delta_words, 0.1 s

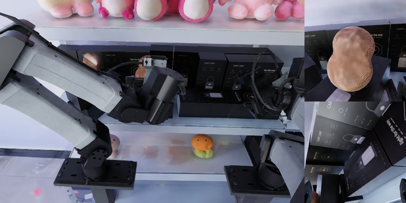R 289 348 530, -32 39 87, 45 86 -22, 97. L -9 314 538, -9 9 99, 99 9 8, 98. Camera 499, 0 59 80, 100 0 0

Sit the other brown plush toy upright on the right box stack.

R tipaway 0 open 1 L right 1 up 10 near 15 tipaway 2 cw 3 tipright 4 open 1
